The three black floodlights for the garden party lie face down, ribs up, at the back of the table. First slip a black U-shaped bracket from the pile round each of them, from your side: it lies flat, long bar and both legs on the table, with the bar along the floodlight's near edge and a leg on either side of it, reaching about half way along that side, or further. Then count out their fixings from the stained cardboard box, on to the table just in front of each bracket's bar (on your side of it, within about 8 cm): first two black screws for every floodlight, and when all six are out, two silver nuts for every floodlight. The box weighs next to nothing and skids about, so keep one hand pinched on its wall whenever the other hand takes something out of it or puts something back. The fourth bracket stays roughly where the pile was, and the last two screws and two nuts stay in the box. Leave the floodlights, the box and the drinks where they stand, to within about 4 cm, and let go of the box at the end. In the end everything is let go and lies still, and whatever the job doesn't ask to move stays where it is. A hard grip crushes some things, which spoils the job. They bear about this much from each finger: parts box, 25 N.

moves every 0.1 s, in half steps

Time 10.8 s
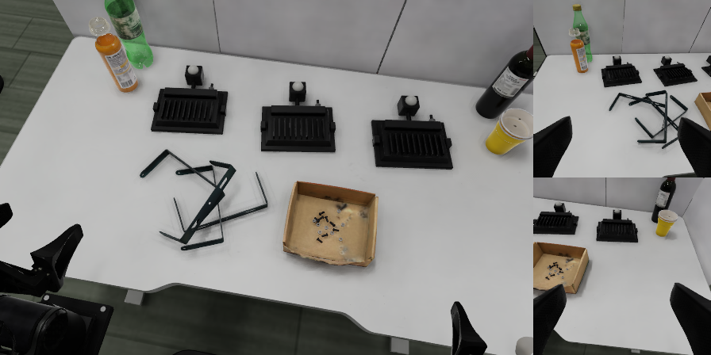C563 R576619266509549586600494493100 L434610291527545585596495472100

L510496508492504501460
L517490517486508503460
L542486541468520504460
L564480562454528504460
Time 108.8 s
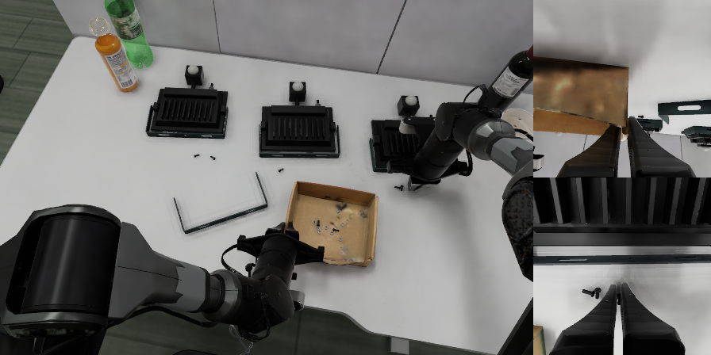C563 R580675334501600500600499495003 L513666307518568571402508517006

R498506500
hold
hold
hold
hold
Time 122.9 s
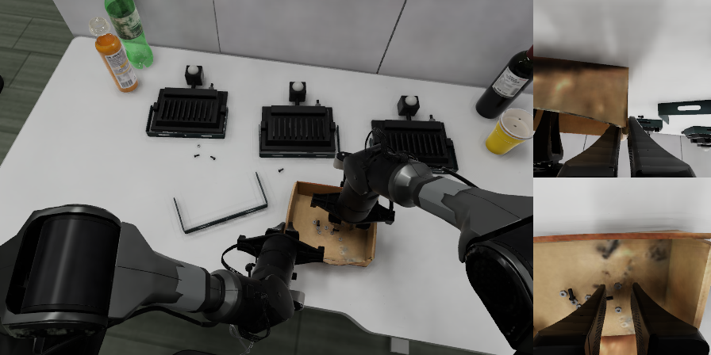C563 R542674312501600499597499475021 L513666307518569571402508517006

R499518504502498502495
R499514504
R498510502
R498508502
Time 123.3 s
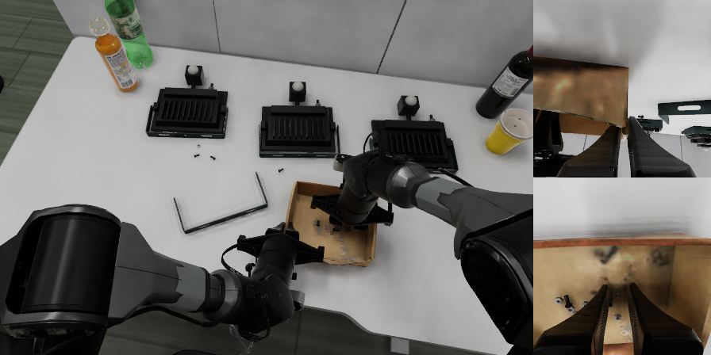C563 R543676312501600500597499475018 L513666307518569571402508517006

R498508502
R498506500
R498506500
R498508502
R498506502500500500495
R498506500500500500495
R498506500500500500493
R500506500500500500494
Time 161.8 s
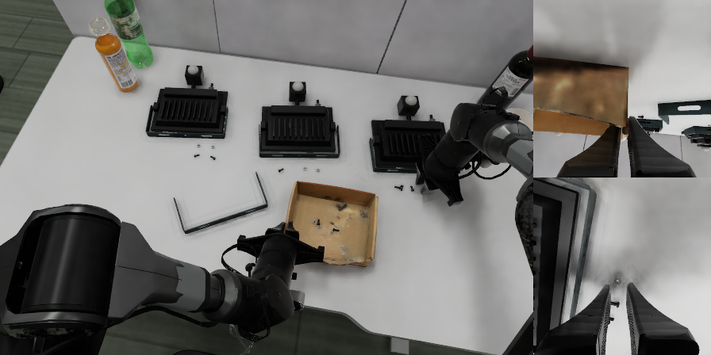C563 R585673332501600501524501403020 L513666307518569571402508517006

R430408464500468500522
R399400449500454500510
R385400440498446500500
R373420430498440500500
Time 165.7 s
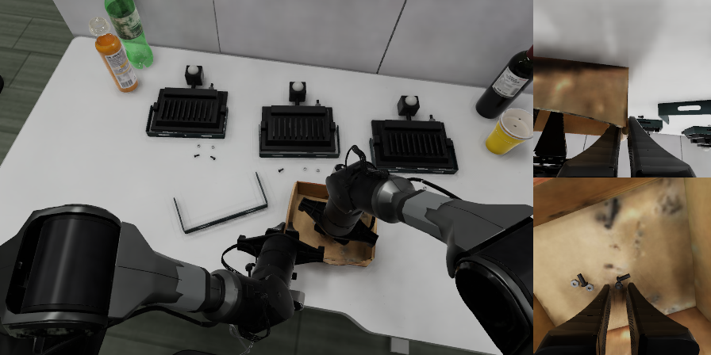C563 R536675307500600500586500450015 L513666307518569571402508517006

R507500505
R505502503
R503504504
R503506504
R503508504
R503508504
R503506504
R503506504
R503508504
R503506504500500500495
R503506504500500500495
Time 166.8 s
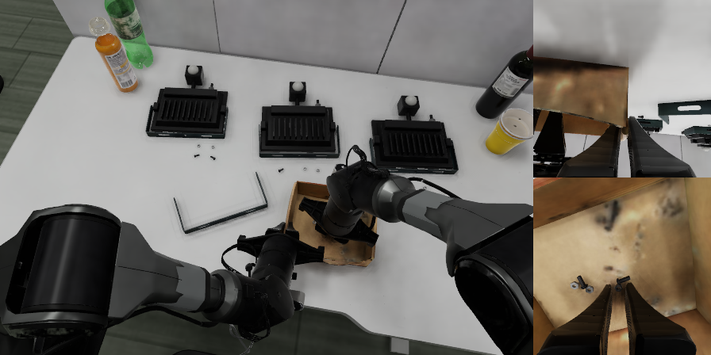C563 R536676307500600501586501450012 L513666307518569571402508517006

R504506501500502500495
R506506501500502498495
R508506501498502498495
R508506499498502498495
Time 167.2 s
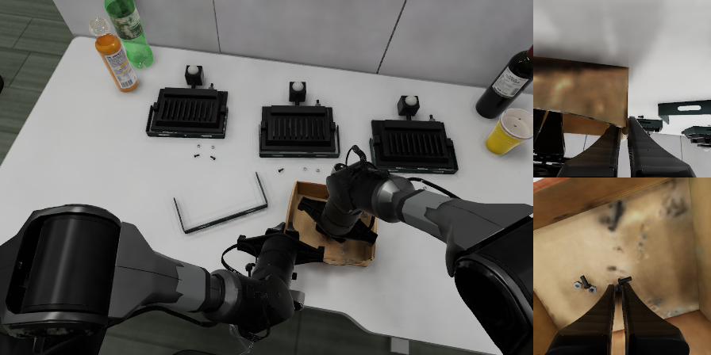C563 R535676307499600501587502450006 L513666307518569571402508517006

R508506499498502498495
R508506501498502498495
R508506499498502498506
R508506499
R508498501
R506488499
R506466497
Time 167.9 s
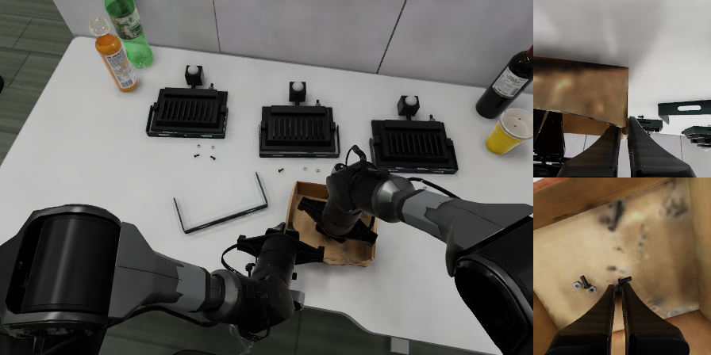C563 R535675307499600501587501450007 L513666307518569571402508517006

R503442495
R501432494
R493430497
R492448499
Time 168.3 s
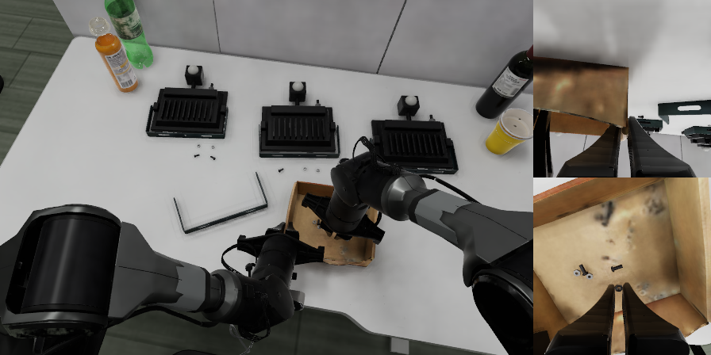C563 R537669306500600499586499450007 L513666307518569571402508517006

R492466501
R492476501
R491478504
R491478504
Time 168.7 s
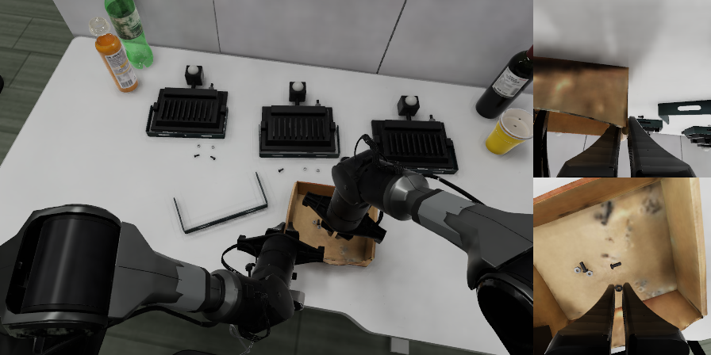C563 R537668306501600499586499449007 L513666307518569571402508517006

R491478504
R492482501
R494488501
R496494501
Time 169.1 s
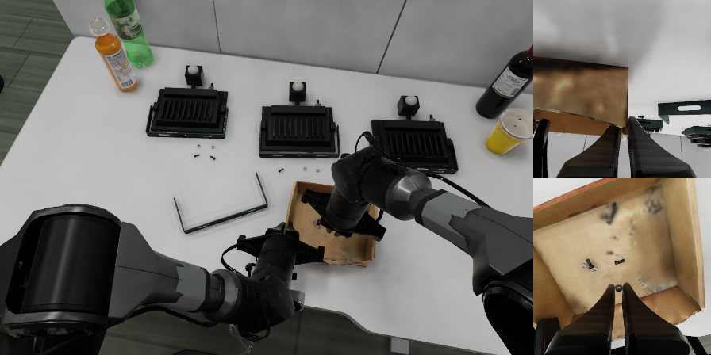C563 R536665306500600501586500449007 L513666307518569571402508517006

hold
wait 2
R499510494
R500520488
R499538482
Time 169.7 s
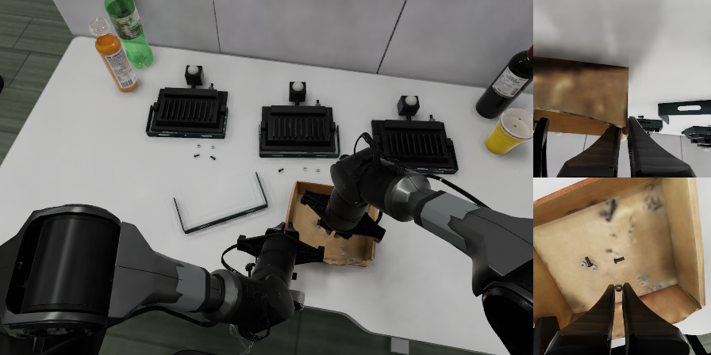C563 R536665306500600500586500449007 L513666307518569571402508517006

R500552480
R500552488
R501550494
R501538496
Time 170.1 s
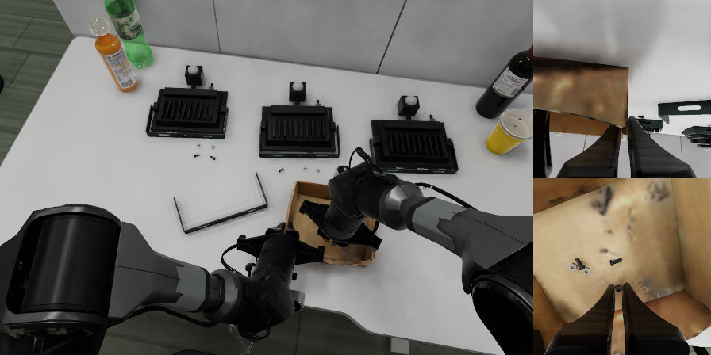C563 R536672304500600501586501449007 L513666307518569571402508517006

R501530496
R503522495
R503518493
R503514493
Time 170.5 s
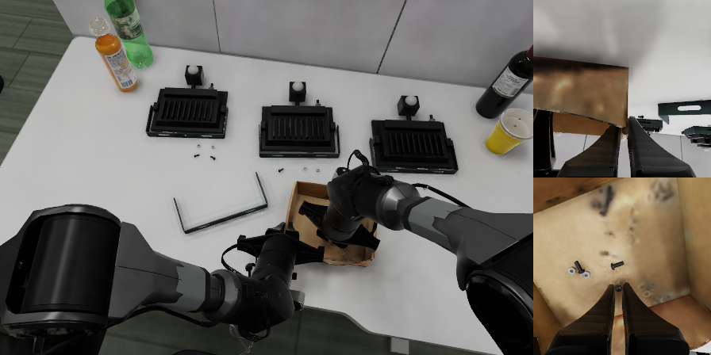C563 R535673304499600501586501449007 L513666307518569571402508517006

R503514493
R503514493
R503514493
R503512495
R502508498
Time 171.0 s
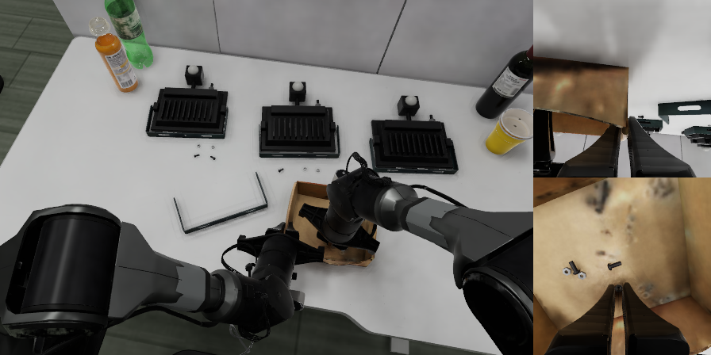C563 R536675303500600500586500449007 L513666307518569571402508517006

R502504498
hold
hold
hold
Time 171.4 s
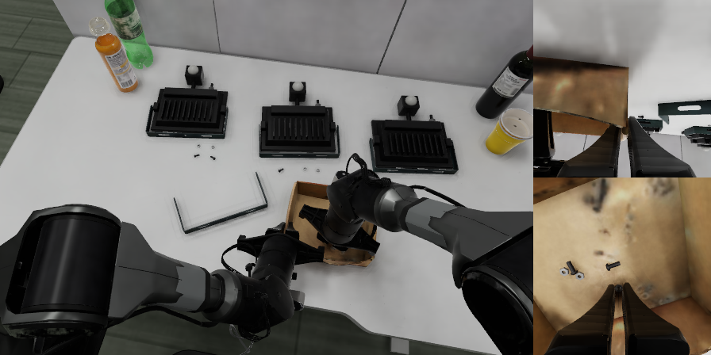C563 R536675303500600500586500449007 L513666307518569571402508517006

hold
R500500502500500500514
R500500502500500500508
R500496500
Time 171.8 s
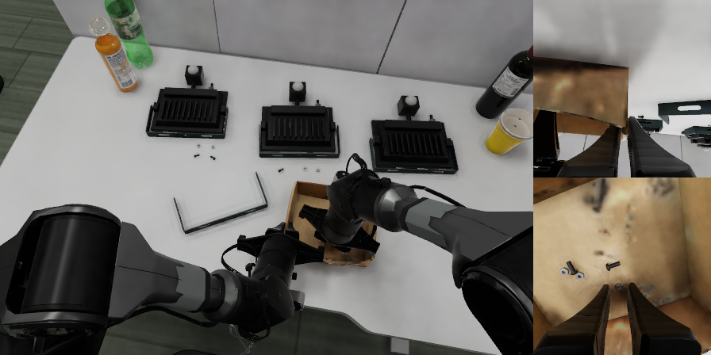C563 R536675303500600500586500449016 L513666307518569571402508517006

R500492500
R493474507502498500500
R488454512504496501500
R460424538513486502522
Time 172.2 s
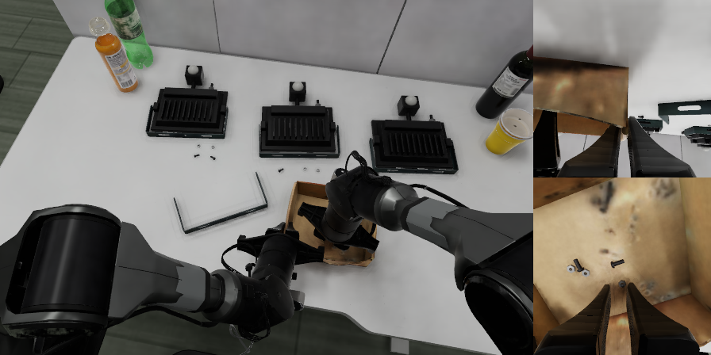C563 R535674304500600501586500450015 L513666307518569571402508517006

R438404560519478503522
R411406581525468504510
R397416594529462503500
R388446602531456501500
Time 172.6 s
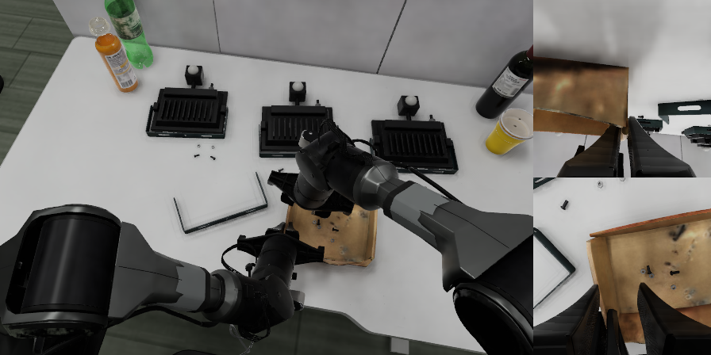C563 R522659316496599514592509463036 L513666307518569571402508517006

R384476602532456496500
R383500605533456494500
R381512607533456492500
R380516611537456491500
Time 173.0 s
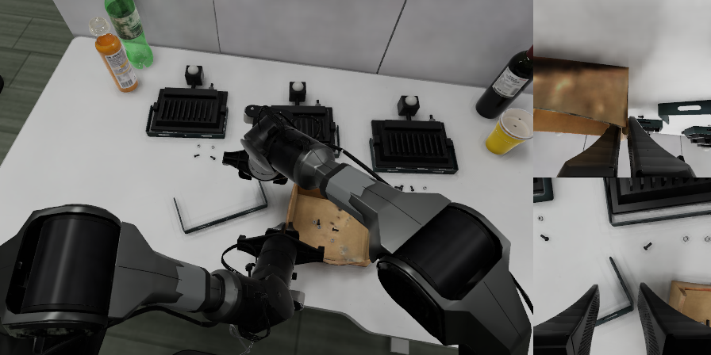C563 R500660336493595531599510491036 L513666307518569571402508517006

R378518614539456491500
R382518609539460491500
R385516604537462489500
R415510579529470491500
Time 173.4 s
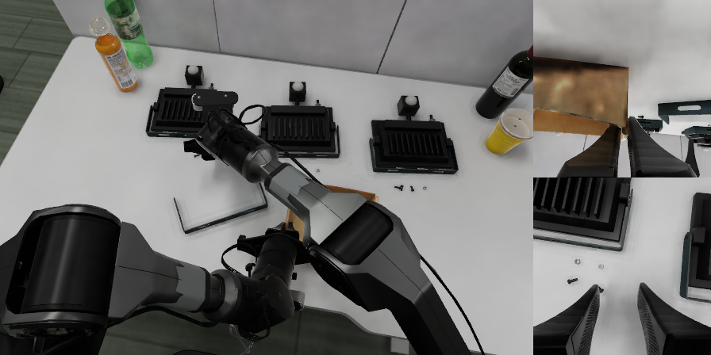C563 R480667354488587547599505515036 L513666307518569571402508517006

R443504553521478490500
R475496529513488494500
R492490514507494495500
R499486506
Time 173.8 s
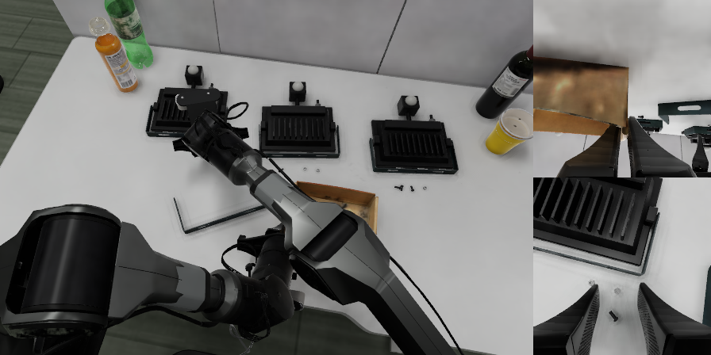C563 R475669359487585551598501522036 L513666307518569571402508517006

R499484504
R498484502
R498486502
R498488502
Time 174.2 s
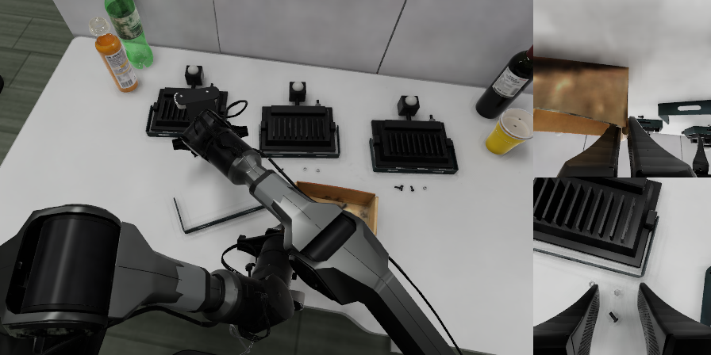C563 R475668359488585552597501522036 L513666307518569571402508517006

R500492500
hold
hold
hold
hold
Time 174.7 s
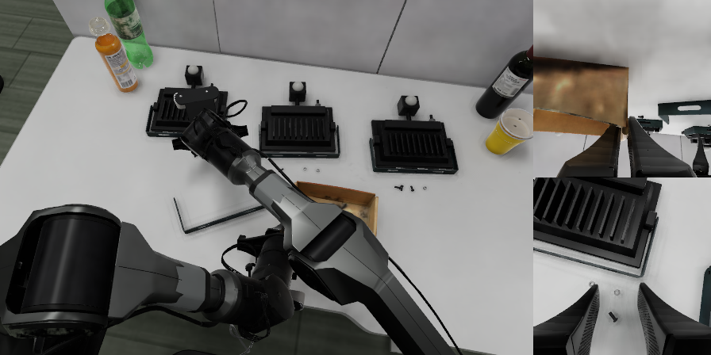C563 R475668359488585552597500523036 L513666307518569571402508517006

R500496500
R498494502
R498496502
R498496502
R498496502
R498504502500500502495
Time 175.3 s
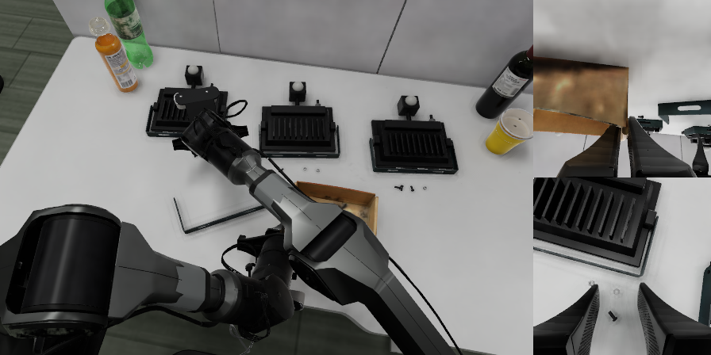C563 R475668359488585552597500523035 L513666307518569571402508517006

R498510500500500502495
R496526501500498500492
R498540500500498500492
R498542500500498498492
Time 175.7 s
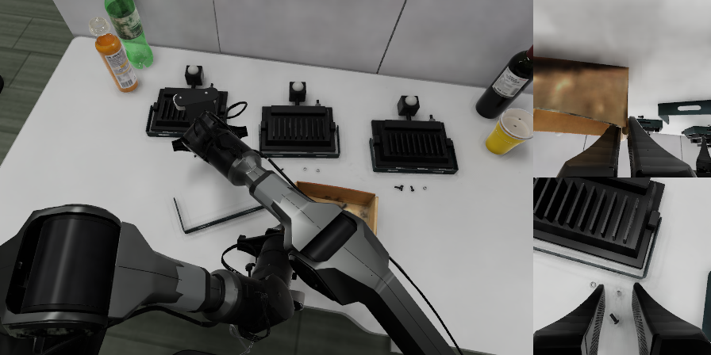C563 R474669359487584553597500524024 L513666307518569571402508517006

R500544498498500498492
R502538498498500498495
R500532498
R500528498
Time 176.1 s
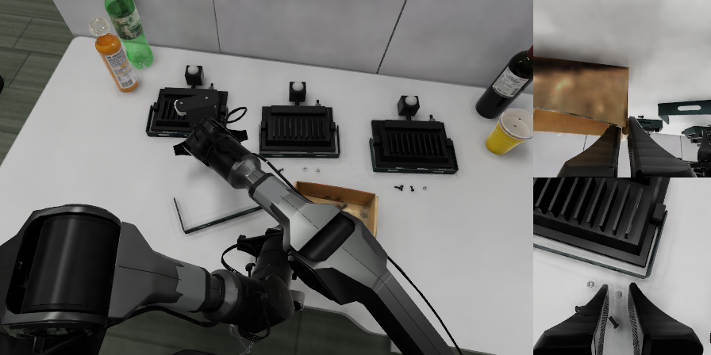C563 R474672359487584553597500525018 L513666307518569571402508517006

R502526498
R502524498
R502524498
R502522498
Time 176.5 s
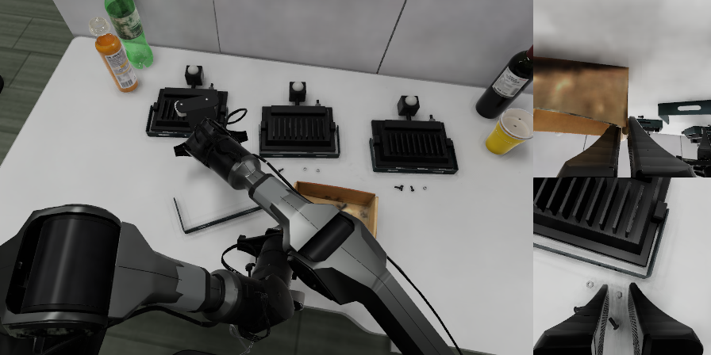C563 R474673359487584552597499525018 L513666307518569571402508517006

R502520498
R502514498
R500508500
R502506500
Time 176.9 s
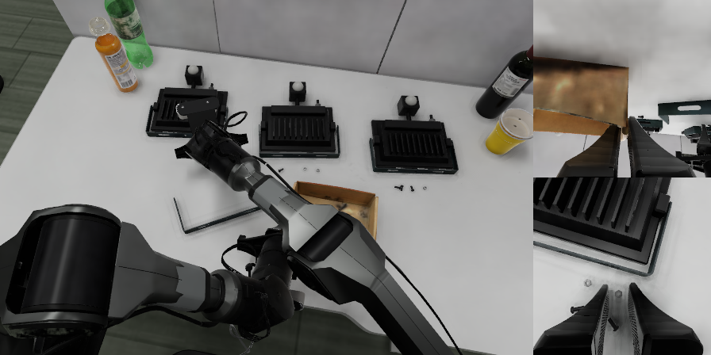C563 R474675359487585552597499525018 L513666307518569571402508517006

hold
hold
hold
hold
R502500500500502500495
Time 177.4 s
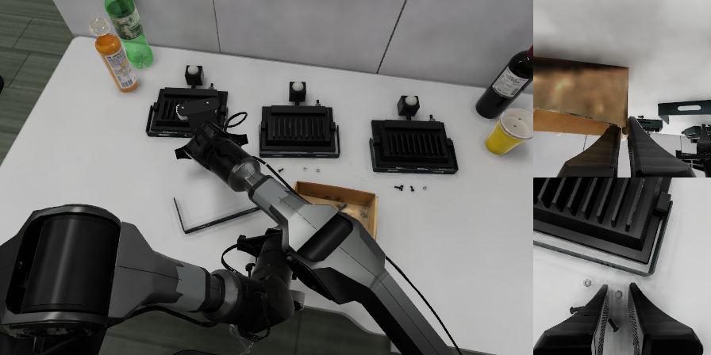C563 R474676359487584552597500525017 L513666307518569571402508517006

R502500500500500500495
R502500500500500500493
R502500500500500500494
R502500500498500500495
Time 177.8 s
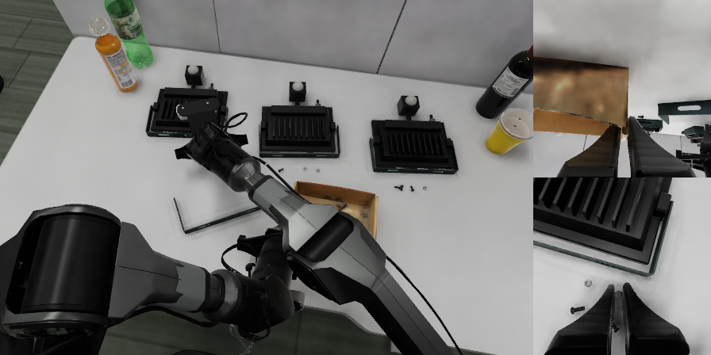C563 R474676359487584552597500525006 L513666307518569571402508517006

R502500500498500500495
R502500500500500500495
R500500498500500500495
R500500498498500500495
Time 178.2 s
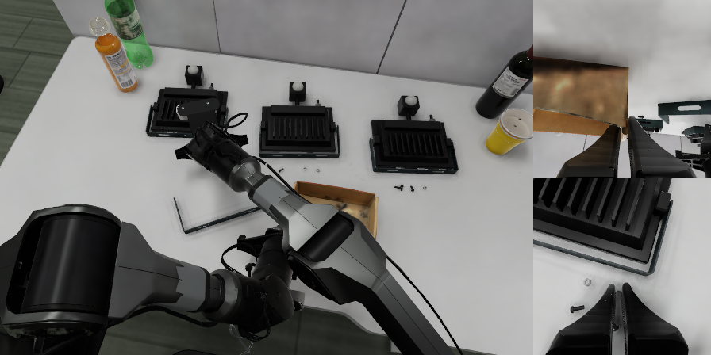C563 R474676359487584552597500525006 L513666307518569571402508517006

R500500500500500500506
hold
R498492498
R500484500
R502462500
R502438500
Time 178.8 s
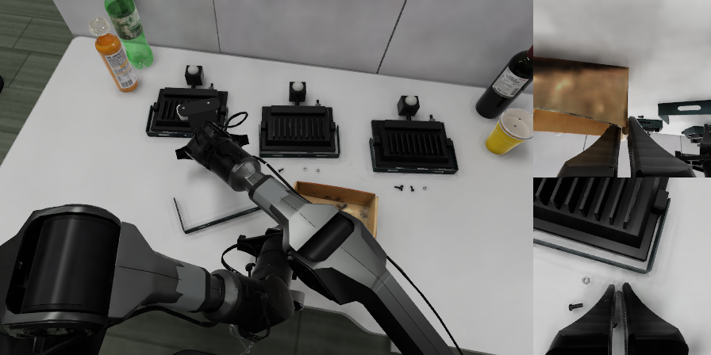C563 R475675358488585551597499524006 L513666307518569571402508517006

R498428500
R496428503
R496450503
R498472502
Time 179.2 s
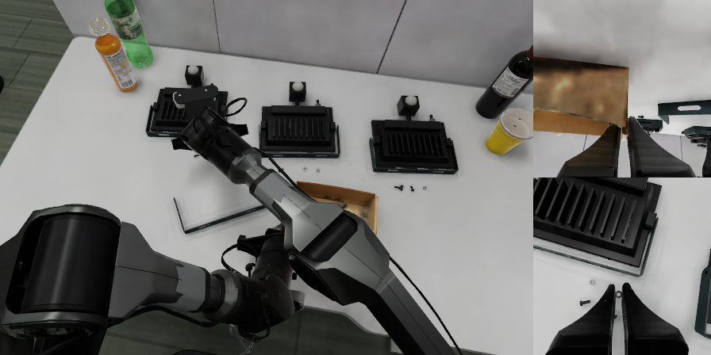C563 R475667358488585551597499524006 L513666307518569571402508517006

R498482500
R496484501
R496484503
R496488503
